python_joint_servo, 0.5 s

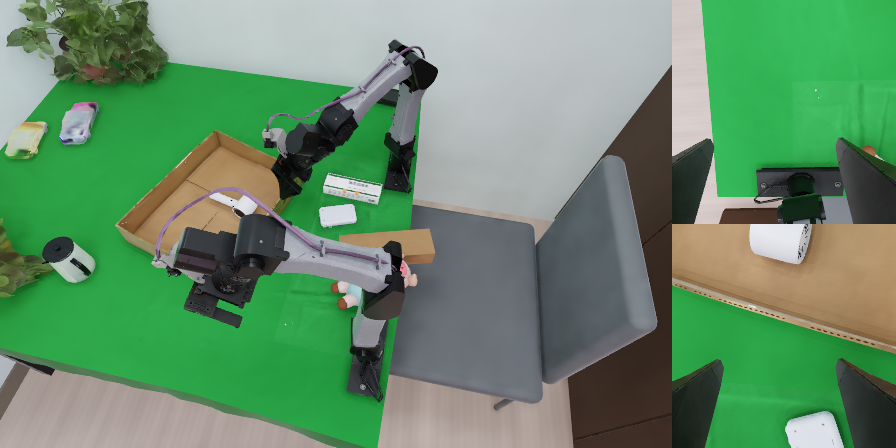R joints 47 86 63 -26 25 43, 300 -58 149, 71 15 -69, 1 -98 -21, 81. L joints 11 86 111 -88 5 10, 276 353 314, 46 -1 -89, -2 -100 0, 87. Camera 15 636 1093, 11 -53 -84, -98 -20 0
right.servo_j([0.826, 1.508, 1.099, -0.447, 0.432, 0.745])
right.gripper.move(0.081)
left.servo_j([0.193, 1.506, 1.944, -1.538, 0.096, 0.183])
left.gripper.move(0.087)

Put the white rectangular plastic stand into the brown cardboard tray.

right.servo_j([1.108, 1.086, 0.655, -0.408, 0.401, 0.674])
